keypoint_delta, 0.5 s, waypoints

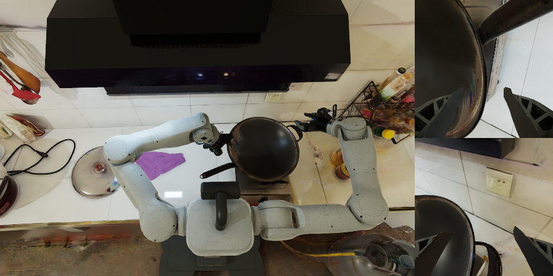R 465 927 628, -48 59 65, 83 7 55, 82. L 101 995 493, 47 88 8, -87 47 -16, 56. Camera 1276, 1 87 48, 100 -1 0

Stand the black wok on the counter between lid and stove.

R468515459530532507554557446 L500500500504498500496503499
